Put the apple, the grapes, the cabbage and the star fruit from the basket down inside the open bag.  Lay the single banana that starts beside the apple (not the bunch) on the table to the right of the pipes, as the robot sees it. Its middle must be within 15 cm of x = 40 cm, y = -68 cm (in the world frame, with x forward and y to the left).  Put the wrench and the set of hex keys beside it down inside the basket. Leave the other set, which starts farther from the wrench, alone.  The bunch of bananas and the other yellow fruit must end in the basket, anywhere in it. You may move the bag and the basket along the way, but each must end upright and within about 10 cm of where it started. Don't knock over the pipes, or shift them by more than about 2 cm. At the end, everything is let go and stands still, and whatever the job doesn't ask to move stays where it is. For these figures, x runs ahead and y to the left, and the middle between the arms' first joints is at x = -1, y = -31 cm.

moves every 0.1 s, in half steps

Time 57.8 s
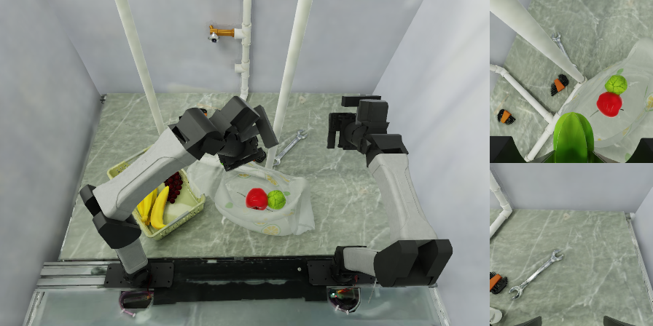C559 R579682382498566576600498504074 L499667355538582542535530411041

L552510470510534523500
L542506477509530520500
L550510471510532519500
L552512468512534520500
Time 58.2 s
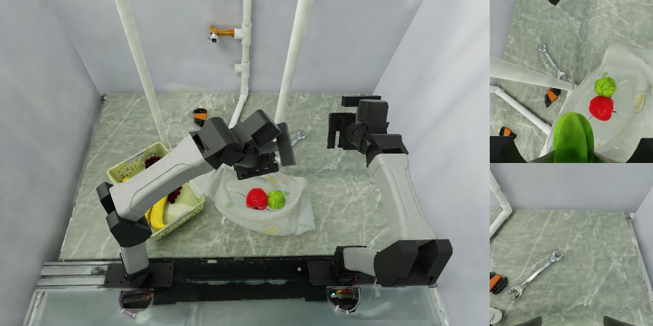C559 R579682382498566576600498504074 L509668351538583540518536408041

L547510474512530520500
L555512470513532519500
L556514469513534519500
L552512470515532517500
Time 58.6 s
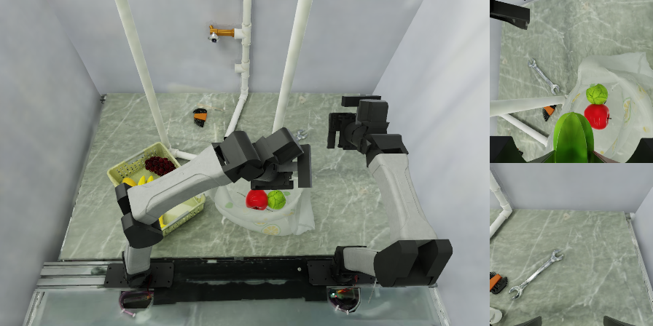C559 R579682382498566576600498504074 L519671345539584539501542409041

L562512468512532510500
L566512469512530504500
L576510469514528499500
L566504482512522494500
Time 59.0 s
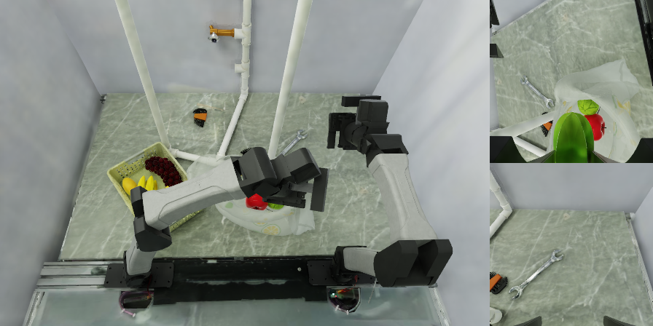C559 R579682382498566576600498504074 L528674338541584536485545412041

L546516501511516493500
L523530519508510493500
L501552534507508495500
L485550544505506494500
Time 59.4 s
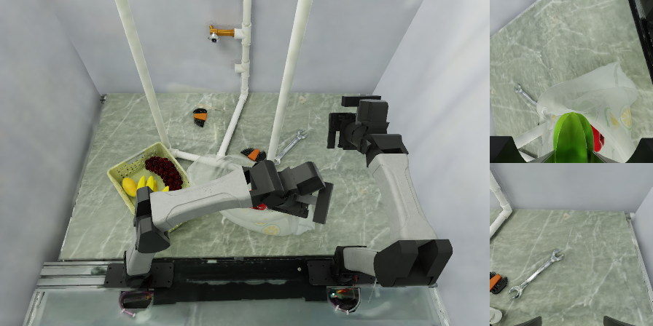C559 R579682382498566576600498504074 L530685339539585536479546414041

L481534552506506487500
L487524551506508479500
L497514539506508479500
L498520534504510483500
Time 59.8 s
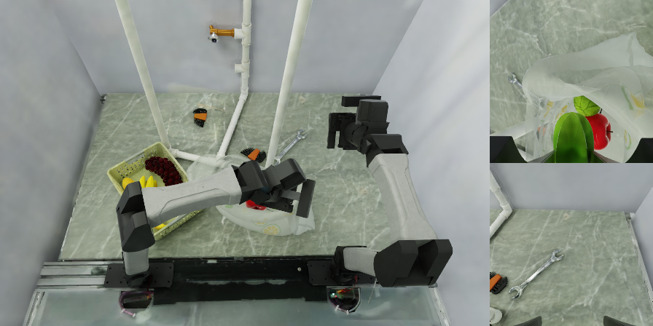C559 R579682382498566576600498504074 L524694346538585537480547414041

L496528533504510485500
L493526531503508487500
L486532533503506490500
L487532536503508487500
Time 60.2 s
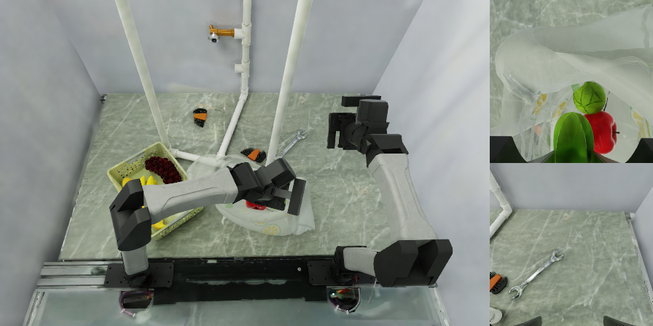C559 R579682382498566576600498504074 L520702351538585537480547414041

L493518528503508487500
L492520529503508490500
L495522532504508488500
L486536533503508490500
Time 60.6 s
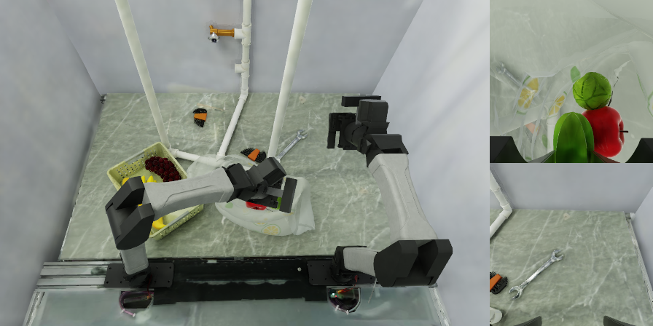C559 R579682382498566576600498504074 L517710355539584537480547414041

L479542535502506491500
L482536535502506491500
L489530532503508490500
L496526515499508492500
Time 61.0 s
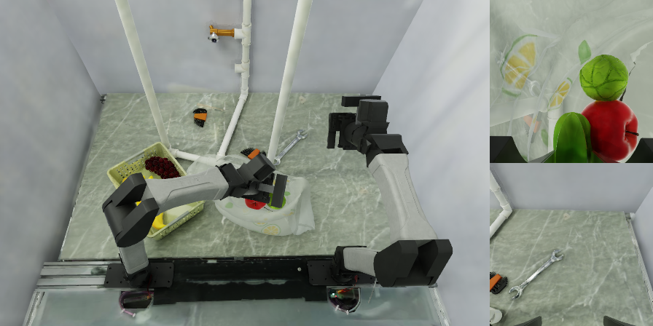C559 R579682382498566576600498504074 L512717362539583540483549415041

L489536504495510496500
L485544496492510501500
L485544493490510502500
L480548489488508506500
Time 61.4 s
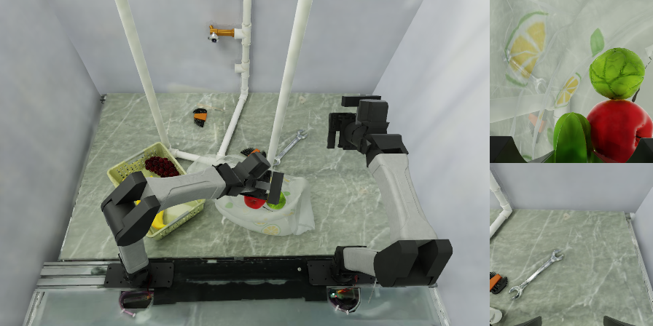C559 R579682382498566576600498504074 L511718367542580543485553417041

L480552484487508507500
L483550486488508506500
L481550485487508507500
L478552482485508509500
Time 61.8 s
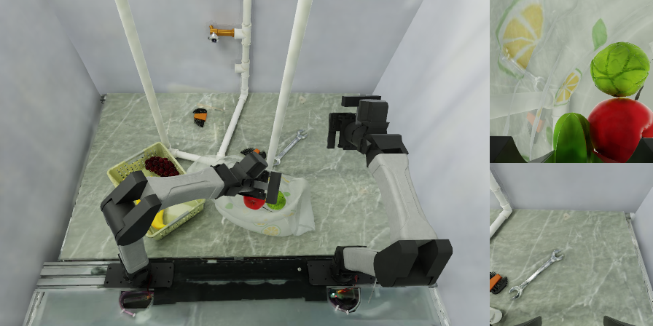C559 R579682382498566576600498504074 L510720368543580543485553416041

L477556481486506511500
L474560481486506511500
L471560482484506513500
L471560479484506513500
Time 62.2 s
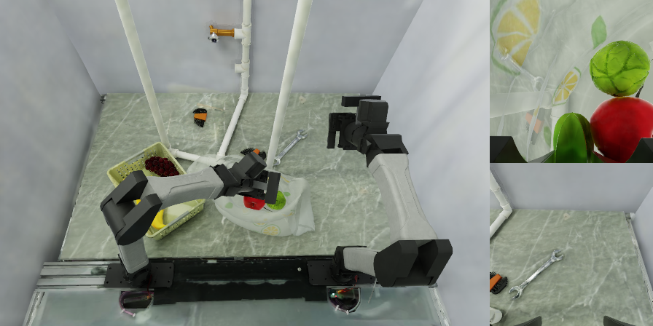C559 R579682382498566576600498504074 L509722368543580542485552416041

L472554480486506514500
L481536485490506510500
L487526487491506508500
L487524487491506508500
L489524488492506507500
L489524488492506507500
L487524487492506507500
L487524487492506507500
L487524487492504507500
L487524487492504507500
L489524488492504507500
L487524487492504507500
L489524488492504507500
L489524488492504507500
L487524487492504507500
L489524488492504507500
L489524488492504507500
L487524487491504505500
L489524488492504507500
L489524488492504507500
L489524488492504507500
L487524487492504507500
L489524488492504507500
L488524490492504507500
L488522490492504507500
L488522490492504507500
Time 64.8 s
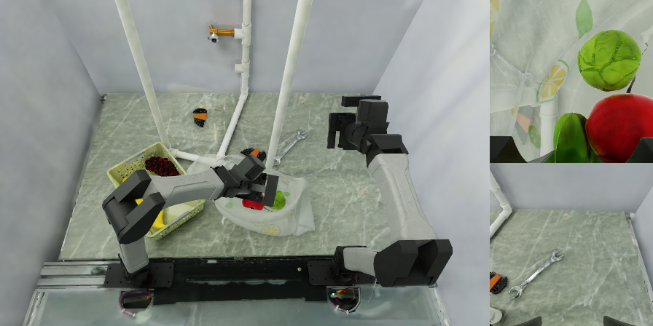C559 R579682382498566576600498504074 L508725367541582540483550415041

L488522490492504507500
L488522490492504507500
L488522490492504507500
L488520490492504507500
L488520490492504507500
L489518491493504505500
L491516492496502505500
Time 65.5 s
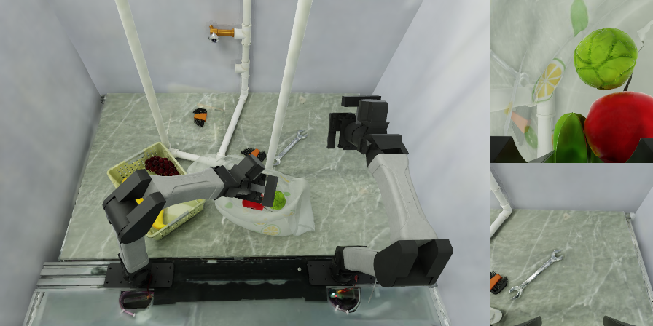C559 R579682382498566576600498504074 L507726366541583538482548414041

L491514492496502505500
L492514494496502505500
L494512495
L494512495
L494512495496502505514
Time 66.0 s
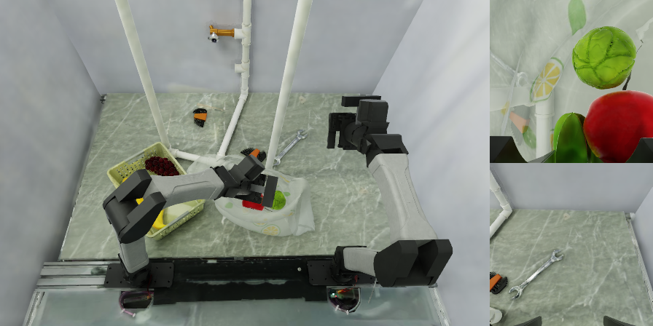C559 R579682382498566576600498504074 L507727366540583538481548414041

L494512495496502505509
L494510495
L494510495
L494508495
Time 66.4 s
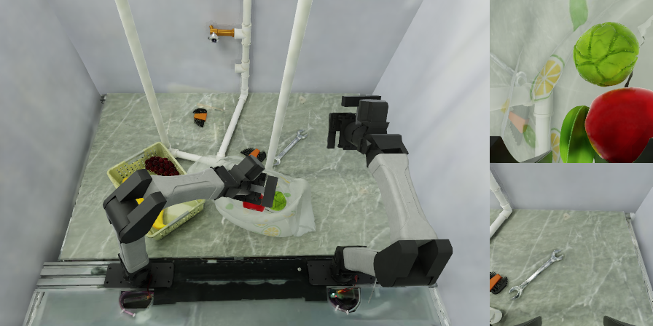C559 R579682382498566576600498504074 L507727366540584538481548414050

L494508495
L495508496
L495508496
L495508496
L495508496
L496498486
L498488480495500506500
L500462459492496509500
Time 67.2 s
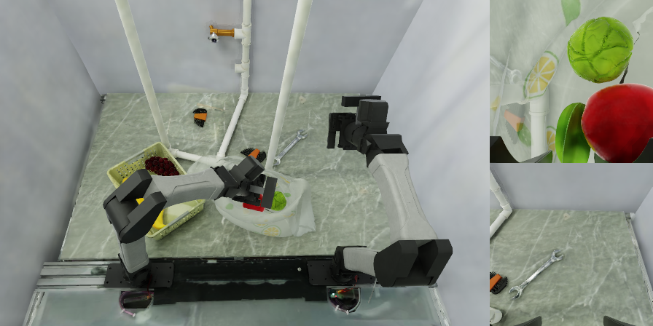C559 R579682382498566576600498504074 L505728364537586535479545413050

L503434446491492511500
L524394432497492507500
L533366431501490506500
L533348434504490501500
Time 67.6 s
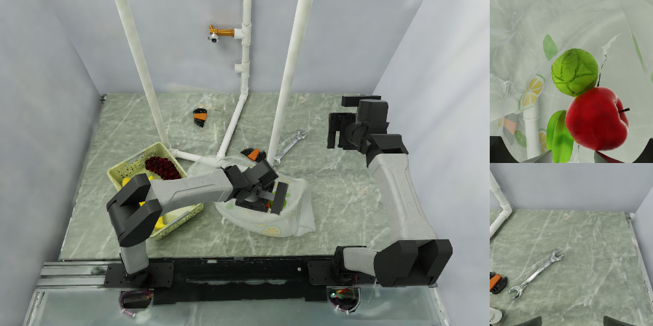C559 R579682382498566576600498504074 L510720355532590530475539411050

L529342436506488499500
L522346435506488502500
L520350434505490504500
L520366437505492504500
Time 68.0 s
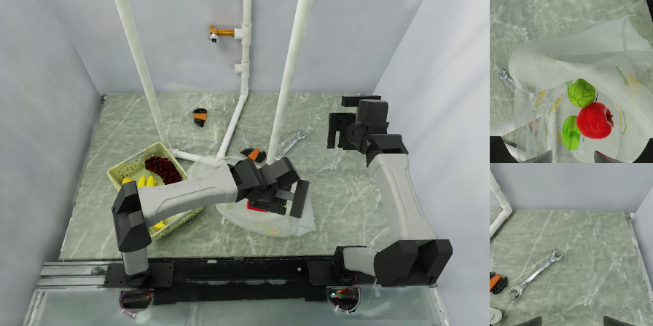C559 R579682382498566576600498504074 L521692344536587533477543413050

L522390441502492507500
L510416449494482501500
L506426458489474491500
L460446476482460491500
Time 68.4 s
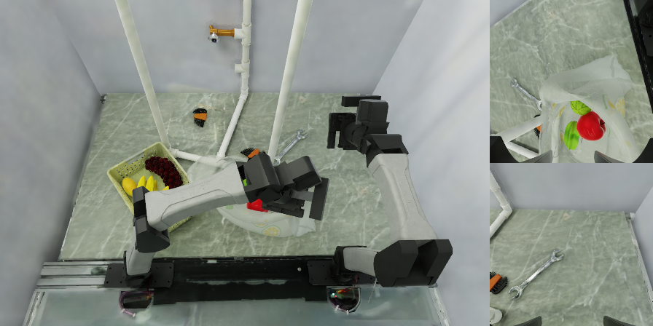C559 R579682382498566576600498504074 L527678336538587533483541411050

L428458488478452490500
L403476493475448493500
L391470494476446488500
L388462489477446484500
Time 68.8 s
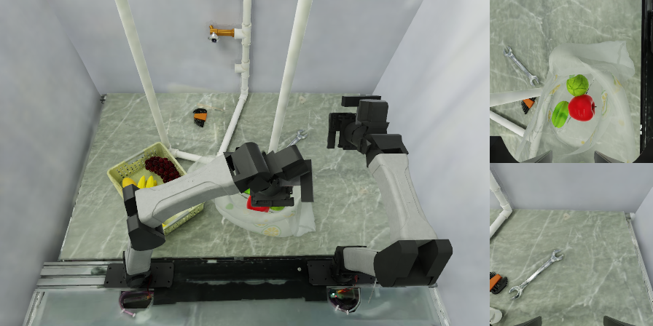C559 R579682382498566576600498504074 L514677337530590532505531405050

L396460485478446480500
L403468483478446480500
L406478483480444481500
L410486481481444482500
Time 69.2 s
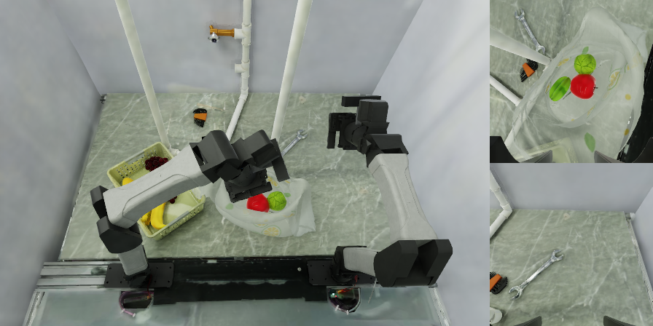C559 R579682382498566576600498504074 L499674337527591531533522408050

L412488478483444483500
L417488479484444482500
L420490479485444483500
L421496480487444484500
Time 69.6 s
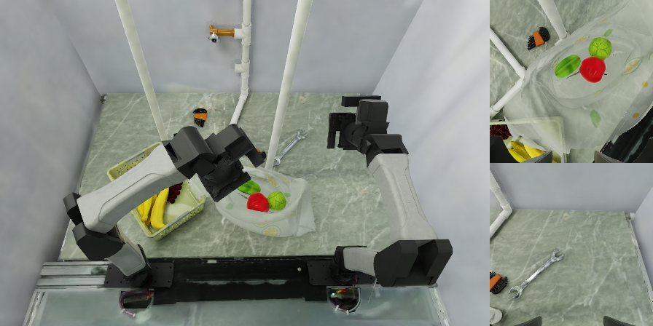C559 R579682382498566576600498504074 L485675336522593531557513419050

L425502478486444486500
L430508479487444487500
L433512481489444488500
L437516482490444490500
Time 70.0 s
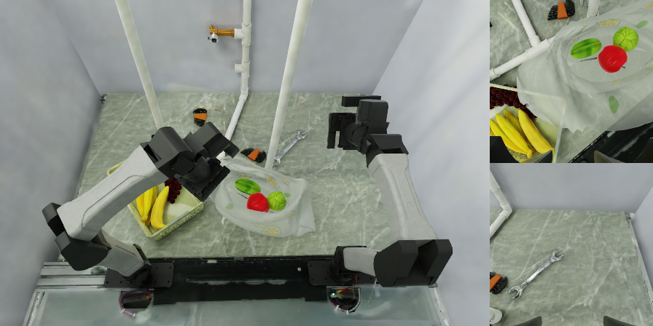C559 R579682382498566576600498504074 L473678334516594530578507437050

L440520482491442492500
L443524485492442494500
L444526486493442497500
L445528489494442498500
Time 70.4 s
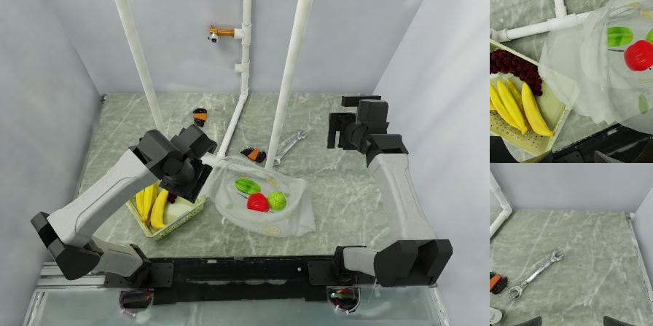C559 R579682382498566576600498504074 L464684333507596526592504461050

L448530491496442499500
L447532493496444502500
L445532494498444506500
L446534497501444508500
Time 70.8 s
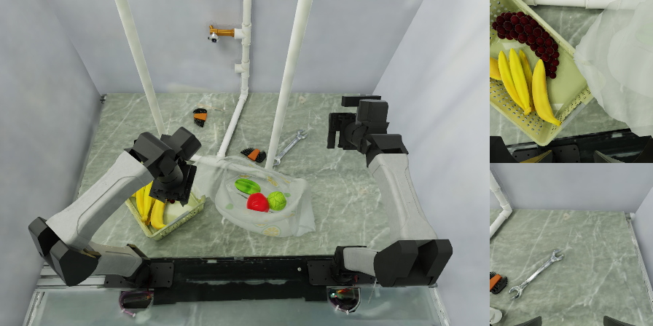C559 R579682382498566576600498504074 L456690331497598519599506487050

L446536497501444511500
L446540500502446510500
L449540502505448509500
L467526506509462508500
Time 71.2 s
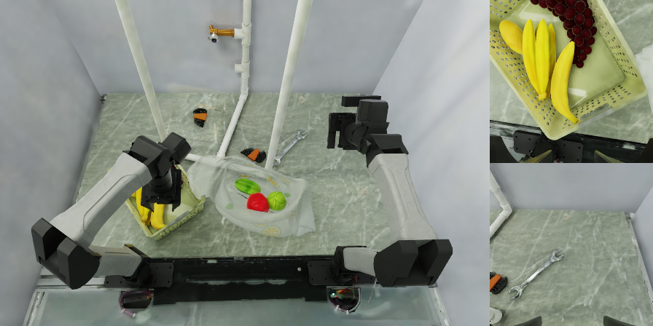C559 R579682382498566576600498504074 L447698329485598510598514512050

L479524514513474503500
L486524520516484500500
L484530520516486500500
L488526521516488500500
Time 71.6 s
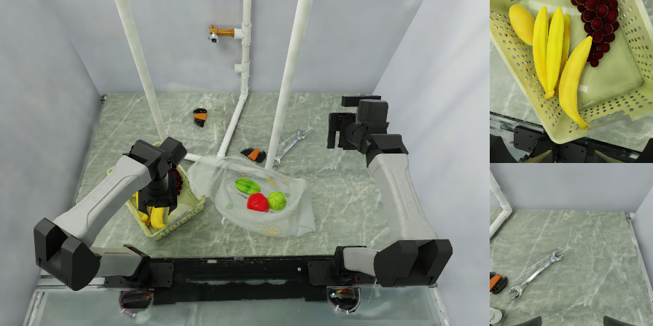C559 R579682382498566576600498504074 L444703328481598506597518519050

L494516523517492498500
L497512523517494498500
L495510519516494500500
L494510513514494499500
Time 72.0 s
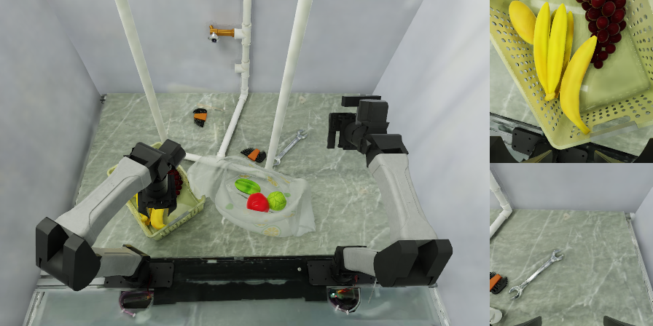C559 R579682382498566576600498504074 L443705328480598506596518520050

L493510512513494500500
L493510512513494500500
L496506515514496499500
L497502516516496500500
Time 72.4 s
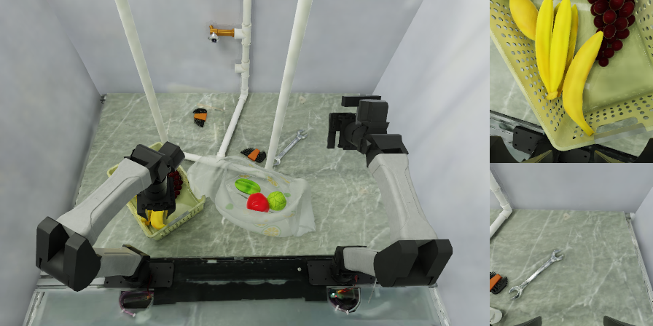C559 R579682382498566576600498504074 L442708327479598503596520521050

L501500518517496498500
L501498518517496498500
L501498518517498498500
L501498518517498498500
L501498518517498498500
L501498518517496498500
L501498518515496497500
L499498517515498497500
L499498517515498497500
L502498517515498497500
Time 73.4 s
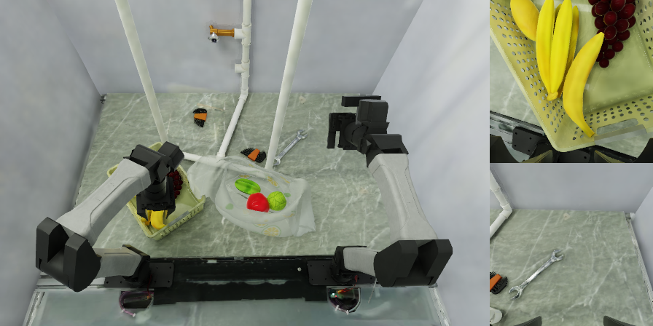C559 R579682382498566576600498504074 L441708327479598504596519522050

L502498517514498499500
L502498517514498499500
L502498517515498497500
L502498517514498499500
L502498517514498499500
L502498517514498499500
L502498517514498499500
L502498517514498499500
L501498514514498499500
L501498511511498499500
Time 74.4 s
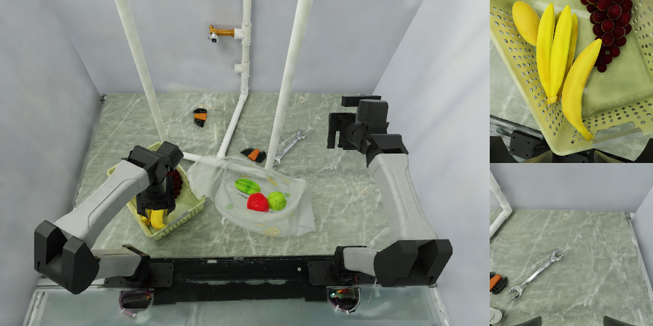C559 R579682382498566576600498504074 L442707328480598508596518523050

L501500506506498499500
hold
hold
hold
L500520510503500497500
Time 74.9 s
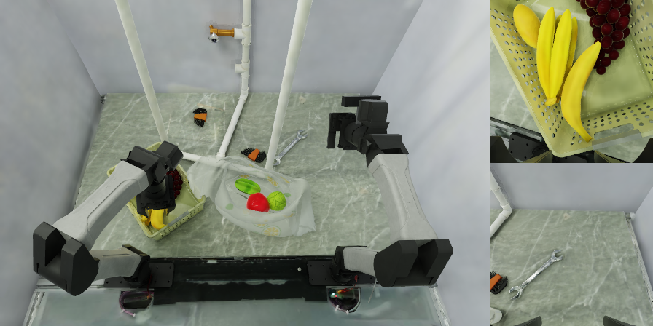C559 R579682382498566576600498504074 L442708329480598510596517524050

L499536517503500493500
L495560522505500491500
L493572528506502489500
L500560526507504488500
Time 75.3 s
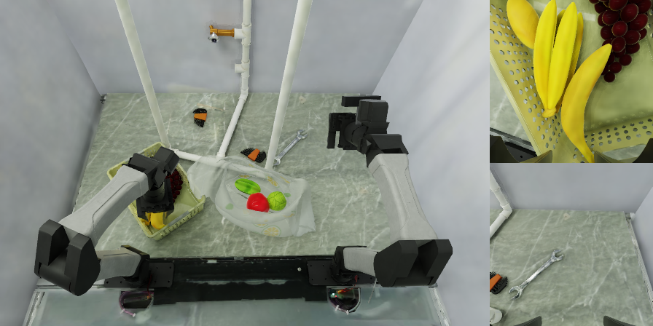C559 R579682382498566576600498504074 L439717330480598509595517527050

L504552524506504489500
L506546521505506491500
L507534513502506491500
L505534509499506492500
